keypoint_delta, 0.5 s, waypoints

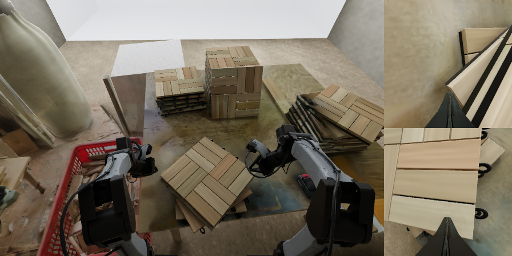R 234 687 387, -56 82 13, 57 27 78, 0. L -174 743 416, 44 83 35, 89 -46 -4, 0. Camera 825, -1 75 66, 100 1 0

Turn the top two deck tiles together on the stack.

R511531584512502433492500441 L526501440457515515460513497
